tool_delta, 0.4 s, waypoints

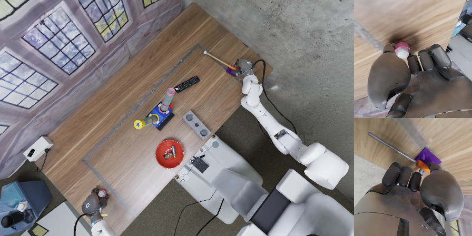R 369 1094 514, -17 97 17, -55 5 -84, 15, tips -44 -149 233, -42 -174 233, -17 -140 135, 2 -140 134, 18 -144 125. L -424 1110 -248, 0 100 0, -93 0 36, 41, tips -63 139 229, -62 193 229, -28 144 137, -6 147 132, 11 152 128. Camera 1123, 0 98 17, 100 0 0

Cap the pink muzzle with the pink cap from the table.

R500500501500500500485t500500500i500500500r500500500l500500500 L501501498500500500459l500500500
